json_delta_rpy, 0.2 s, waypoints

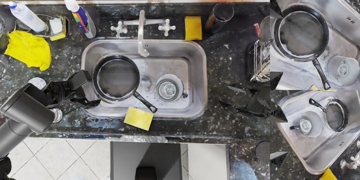R 370 -313 282, 35 54 -76, 84 -54 1, 67. L 396 213 221, 18 -42 -89, -90 -44 3, 108. Camera 291 -3 1017, 13 6 -99, 0 -100 -6

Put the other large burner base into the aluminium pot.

{"right": {"position": {"x": 0.0, "y": -0.4, "z": -0.2}, "rotation": {"roll": 0.1, "pitch": -0.1, "yaw": -0.1}, "grip": 0.63}, "left": {"position": {"x": 1.7, "y": 36.6, "z": -1.0}, "rotation": {"roll": 0.2, "pitch": 0.0, "yaw": 1.0}}}
